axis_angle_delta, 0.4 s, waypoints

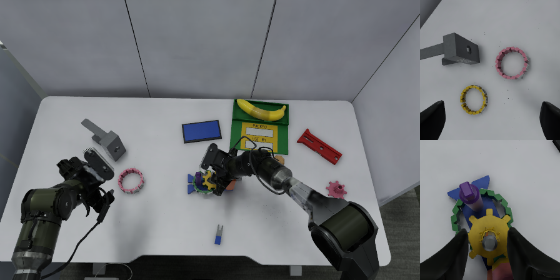R 345 9 90, 16 45 -88, 94 -33 0, 33. L 264 300 241, 52 -1 -86, -62 -69 -36, 86. Camera 17 27 952, 46 0 -89, 3 -100 2

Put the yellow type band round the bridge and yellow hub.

right position: -0.4 -1.7 2.8; rotation: -0.04 -0.56 -0.82 0.3; gripper: 3.3
left position: 6.5 7.6 -11.1; rotation: -0.42 0.66 0.62 19.5; gripper: 9.5
